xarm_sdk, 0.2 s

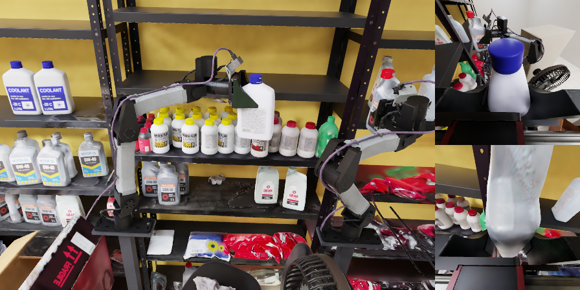R 250 -524 586, 99 9 9, 8 -99 13, 58. L 165 -52 645, -29 -96 3, -96 29 -4, 57. Camera -806 45 986, 88 3 -47, 4 -100 2
right.set_servo_cartesian([250.2, -523.5, 585.8, 53.4, -80.9, 131.5])
right.set_gripper_position(566)
left.set_servo_cartesian([165.0, -52.1, 645.1, -59.4, -87.2, 132.4])
left.set_gripper_position(560)

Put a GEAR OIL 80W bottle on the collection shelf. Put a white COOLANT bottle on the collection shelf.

right.set_servo_cartesian([265.7, -593.9, 580.3, -9.3, -86.4, 185.9])
right.set_gripper_position(172)
left.set_servo_cartesian([178.9, -68.5, 624.0, -70.6, -89.6, 145.1])
left.set_gripper_position(172)
